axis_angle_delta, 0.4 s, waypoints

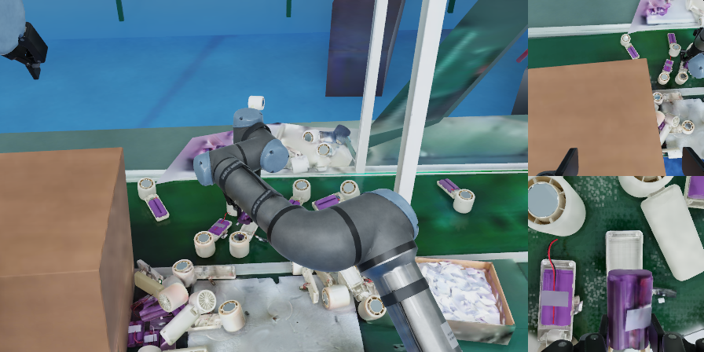R 791 -7 88, -6 3 -100, -36 -93 -1, 37. L 382 342 733, 46 -1 -89, -2 -100 0, 88. Camera -400 -29 1120, 80 -2 -60, -2 -100 0

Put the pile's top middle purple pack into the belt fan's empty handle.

right position: 1.8 -0.4 -4.6; rotation: -0.52 0.85 -0.05 0.1; gripper: 0.0
